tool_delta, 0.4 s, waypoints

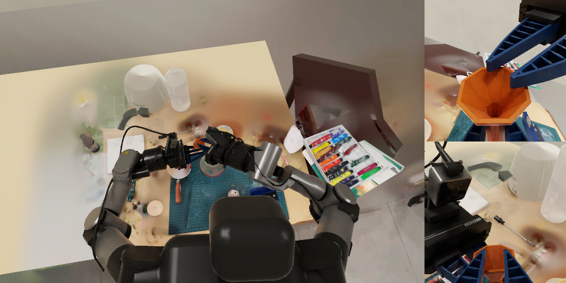R -46 972 410, -72 51 47, 55 -1 84, 17. L -37 1030 404, 98 -6 21, 18 -35 -92, 16. Camera 1217, -1 92 39, 100 1 0

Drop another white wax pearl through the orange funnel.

R496498473501500500501 L503497503502493495484
